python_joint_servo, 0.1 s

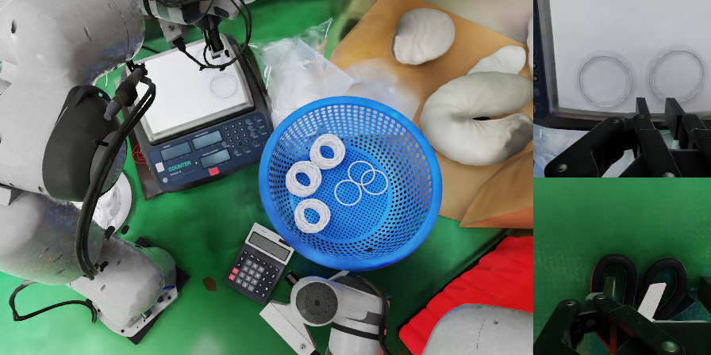R joints 145 -32 -110 -160 -86 147 121, 202 -48 9, 8 0 -100, 14 99 1, 79. L joints 8 5 11 -121 -1 126 50, 522 485 228, -1 0 -100, 52 85 -1, 24. Camera 124 23 1033, 25 19 -95, 60 -80 0
right.servo_j([2.529, -0.561, -1.924, -2.801, -1.502, 2.573, 2.109])
right.gripper.move(0.079)
left.servo_j([0.137, 0.081, 0.197, -2.119, -0.025, 2.194, 0.880])
left.gripper.move(0.024)

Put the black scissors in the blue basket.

right.servo_j([2.510, -0.551, -1.902, -2.807, -1.480, 2.572, 2.095])
